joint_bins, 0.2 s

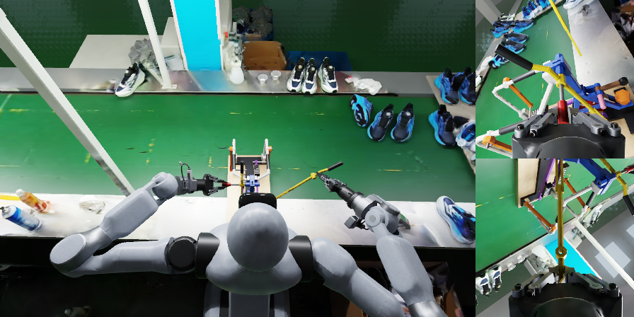R joints 17 -42 -52 139 -54 25 11, 353 -272 379, 78 53 -33, -25 75 61, 10. L joints 142 -4 -104 -133 -36 5 37, 350 109 269, 32 -76 -57, -88 -1 -48, 16. Camera -192 33 1330, 54 2 -84, 3 -100 -1

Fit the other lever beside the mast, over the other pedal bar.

125 134 126 128 116 124 140 0 128 128 128 128 128 128 128 0
